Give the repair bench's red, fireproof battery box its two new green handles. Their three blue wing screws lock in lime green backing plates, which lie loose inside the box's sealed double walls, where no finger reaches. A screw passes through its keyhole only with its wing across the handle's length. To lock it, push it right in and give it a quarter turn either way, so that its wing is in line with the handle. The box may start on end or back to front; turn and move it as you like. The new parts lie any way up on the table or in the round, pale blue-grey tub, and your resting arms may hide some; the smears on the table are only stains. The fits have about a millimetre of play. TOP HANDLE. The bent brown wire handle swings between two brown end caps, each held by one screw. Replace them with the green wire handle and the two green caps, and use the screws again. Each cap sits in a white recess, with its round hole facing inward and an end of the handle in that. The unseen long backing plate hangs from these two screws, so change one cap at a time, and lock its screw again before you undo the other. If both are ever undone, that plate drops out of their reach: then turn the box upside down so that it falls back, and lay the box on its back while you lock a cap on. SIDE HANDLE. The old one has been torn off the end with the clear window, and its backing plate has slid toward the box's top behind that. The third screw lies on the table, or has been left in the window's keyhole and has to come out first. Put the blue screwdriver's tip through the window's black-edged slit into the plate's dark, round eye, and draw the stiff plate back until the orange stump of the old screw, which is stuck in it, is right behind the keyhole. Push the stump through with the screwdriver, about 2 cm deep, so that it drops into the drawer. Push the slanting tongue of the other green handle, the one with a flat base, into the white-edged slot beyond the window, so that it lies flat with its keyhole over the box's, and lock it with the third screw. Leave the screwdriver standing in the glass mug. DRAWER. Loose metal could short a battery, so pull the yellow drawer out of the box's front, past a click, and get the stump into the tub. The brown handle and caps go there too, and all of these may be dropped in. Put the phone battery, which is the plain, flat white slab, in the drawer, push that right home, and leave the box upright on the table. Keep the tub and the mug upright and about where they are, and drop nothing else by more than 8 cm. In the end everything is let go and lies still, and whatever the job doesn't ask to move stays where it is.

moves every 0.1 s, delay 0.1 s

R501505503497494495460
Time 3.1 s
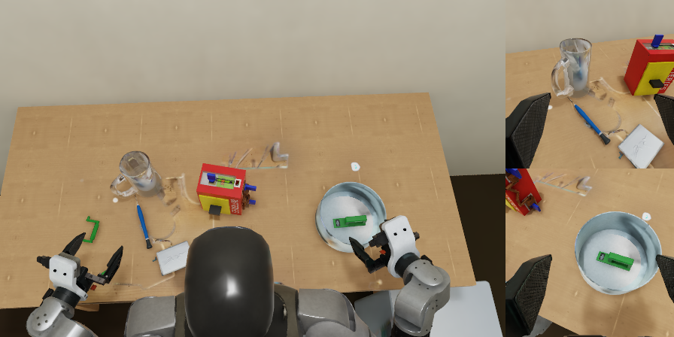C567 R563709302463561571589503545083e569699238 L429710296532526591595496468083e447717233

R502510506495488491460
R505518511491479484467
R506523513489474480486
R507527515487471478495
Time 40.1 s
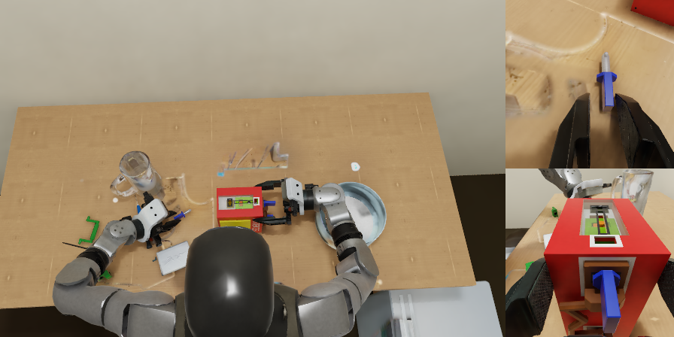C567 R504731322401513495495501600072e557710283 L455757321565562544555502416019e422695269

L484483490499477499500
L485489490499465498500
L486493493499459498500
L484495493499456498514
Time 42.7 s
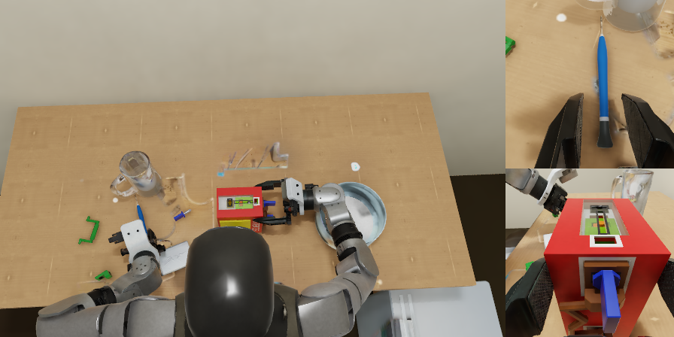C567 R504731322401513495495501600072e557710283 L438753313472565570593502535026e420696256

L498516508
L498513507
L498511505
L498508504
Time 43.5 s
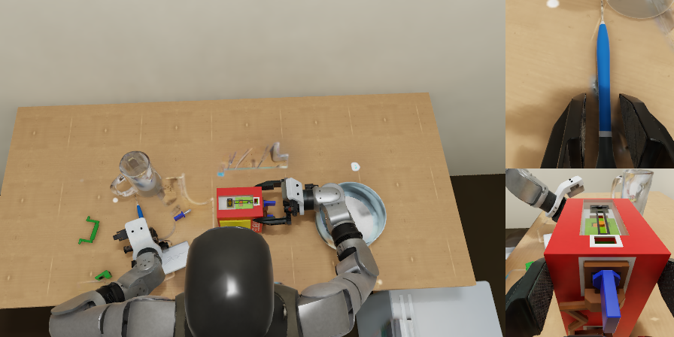C567 R504731322401513495495501600072e557710283 L437759315471566570593503536025e422701257

L501500502
L501500502501501500475
L501500502501501500475
L500500501501501500489
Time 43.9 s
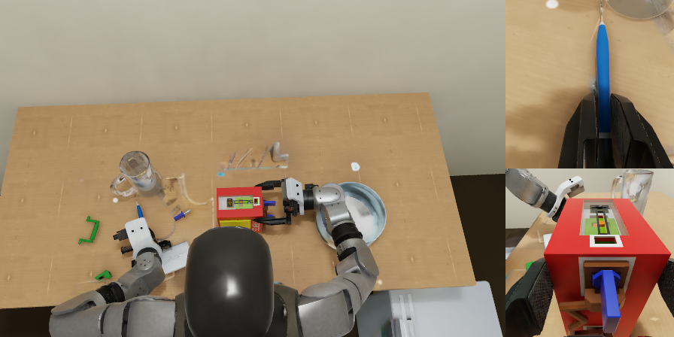C567 R504731322401513495495501600072e557710283 L437759315472565570594503535009e422701257

L500500501500500500492
L500500500500500500492
L500500500500500500492
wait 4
L502493494
L503486489
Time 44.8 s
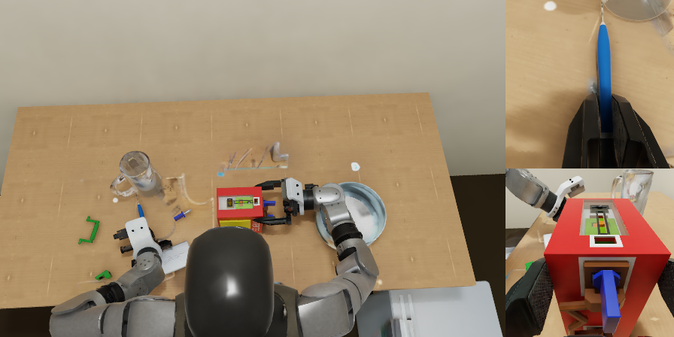C567 R504731322401513495495501600072e557710283 L437759315472565570594503535009e422700257

L509473481503505504492
L514465478507511508492
L516461482512520515492
L517461490516527520492
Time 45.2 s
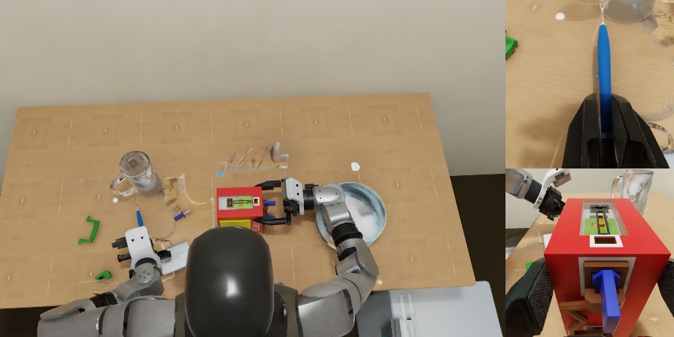C567 R504731322401513495495501600072e557710283 L440749307473559576596512525009e419694254

L517463495518530525492
L518464495518531528492
L520467494517529531492
L521468494516527532492
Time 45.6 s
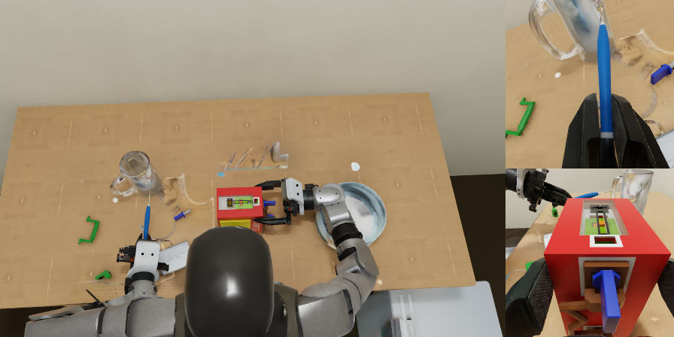C567 R504731322401513495495501600072e557710283 L444737306488534593590543496009e418687253

L522469495515525533492
L521470496514524535492
L523471497513522537492e499486499
L524473498512521538492e499487499
